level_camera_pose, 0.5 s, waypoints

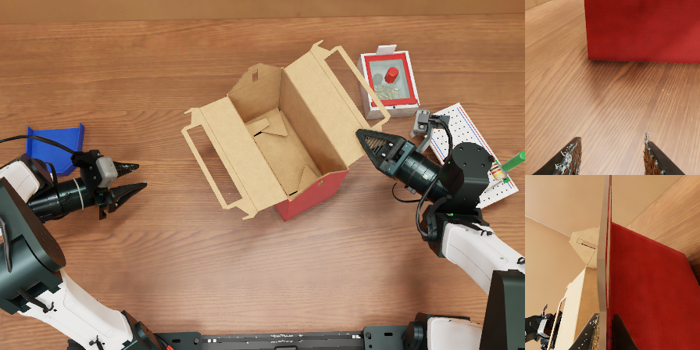R 178 723 329, -74 14 66, 38 89 23, 2. L -244 812 283, 84 35 42, 45 -1 -89, 39. Camera 910, 0 94 33, 100 0 0
R545681332426514566538589523002 L439703321584535542545499411039

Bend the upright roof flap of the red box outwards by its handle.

R544680330427519566543587524030 L439703321584535542545499411040
